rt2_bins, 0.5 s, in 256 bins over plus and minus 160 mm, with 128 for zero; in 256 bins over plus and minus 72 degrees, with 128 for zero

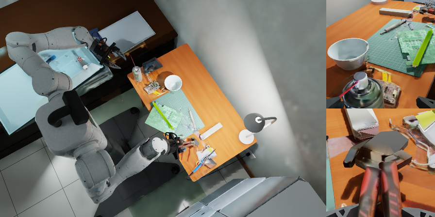R 395 -257 44, 68 -22 -70, -30 -95 1, 31. L 322 310 180, 47 -79 -39, -87 -49 -7, 54. Camera 193 -372 1393, 15 26 -95, 86 -51 0

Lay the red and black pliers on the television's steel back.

0 159 177 177 120 131 178 255 173 50 132 166 125 87 86
